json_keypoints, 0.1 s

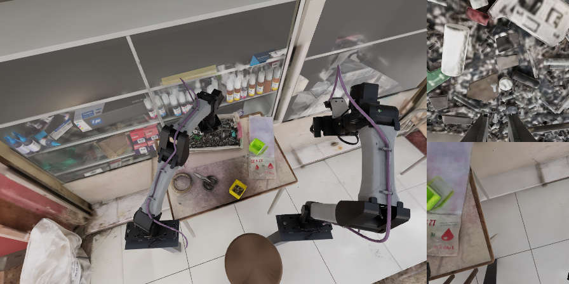R 271 -354 310, 45 1 -89, 0 -100 -1, 90. L 433 61 66, 2 -3 -100, 35 -94 3, 13. Camera -144 68 947, 51 -2 -86, -5 -100 0
{"right": {"points": [216.5, -354.5, 416.8, 271.0, -299.0, 310.3, 271.0, -408.6, 309.5]}, "left": {"points": [430.5, 64.4, 186.4, 438.5, 46.0, 67.0, 427.0, 76.8, 66.0]}}

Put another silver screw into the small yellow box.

{"right": {"points": [216.4, -354.5, 416.8, 271.0, -299.0, 310.3, 271.0, -408.6, 309.6]}, "left": {"points": [433.7, 63.1, 168.3, 439.2, 47.4, 48.4, 429.0, 77.1, 48.2]}}
